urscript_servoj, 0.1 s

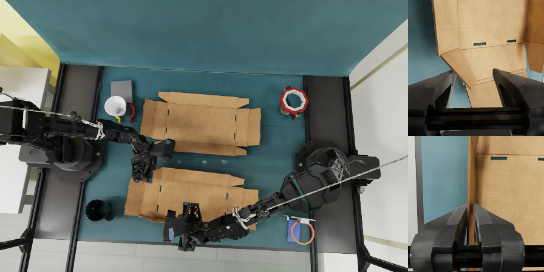R joints 29 34 -5 -31 35 53, -228 64 44, 3 57 -82, 100 -5 0, 3. L joints 8 -2 46 -46 47 40, -65 168 60, -50 -21 -84, -86 5 50, 46. Camera -151 -23 1026, 24 1 -97, 5 -100 0
servoj([0.5094, 0.5870, -0.0832, -0.5369, 0.6061, 0.9335]) # right
rq_move(244) # right
servoj([0.1443, -0.0384, 0.8107, -0.8078, 0.8229, 0.7068]) # left
rq_move(73) # left

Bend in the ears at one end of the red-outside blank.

servoj([0.4988, 0.5931, -0.0648, -0.5355, 0.6020, 0.9450]) # right
rq_move(255) # right
servoj([0.0667, -0.0794, 0.7761, -0.7684, 0.8377, 0.5902]) # left
rq_move(77) # left
